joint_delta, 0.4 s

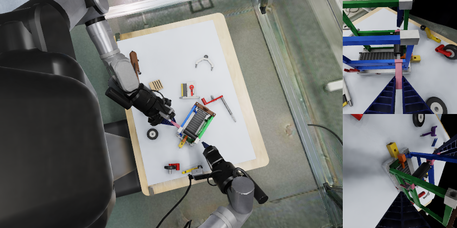R joints -45 -29 45 -49 -97 66 75, 347 -55 88, -22 63 -74, -23 70 67, 0. L joints -20 52 -80 -108 -42 29 8, 247 59 89, 53 -58 -62, -73 -68 0, 13. Camera 211 -50 995, 4 16 -99, 97 -24 0

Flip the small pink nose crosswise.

R497497498506500502498500 L500500500500500500500487
